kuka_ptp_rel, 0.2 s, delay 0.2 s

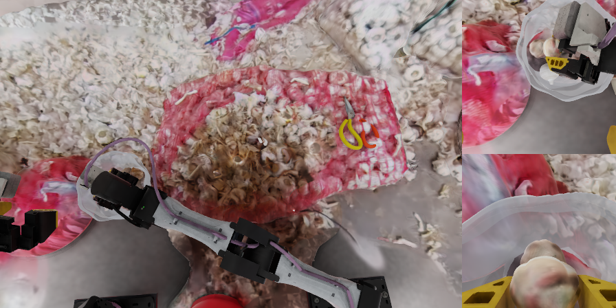R joints 63 163 143 -13 2 0, 333 343 87, 41 73 -54, 88 -47 2, 40. L joints 36 70 73 -73 22 45, 236 399 276, 48 -11 -87, -21 -98 1, 94. Camera 143 -4 789, 34 -2 -94, -7 -100 0

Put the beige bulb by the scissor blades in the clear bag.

R: PTP_REL {A1 -0.12, A2 0.70, A3 0.84, A4 -0.83, A5 -0.23, A6 0.01}
R: GRIP(0.0)
L: GRIP(94.0)
